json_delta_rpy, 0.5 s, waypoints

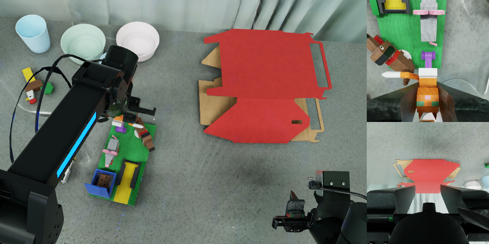R 295 -287 213, 71 -1 -71, 1 100 -1, 45. L 521 84 98, 22 -5 -97, 24 97 0, 22. Camera 168 6 853, 40 -9 -91, -2 -100 8

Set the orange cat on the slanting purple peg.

{"right": {"grip": 0.56}, "left": {"position": {"x": -7.6, "y": 2.8, "z": -8.4}, "rotation": {"roll": -0.5, "pitch": -0.5, "yaw": 0.0}, "grip": 0.12}}
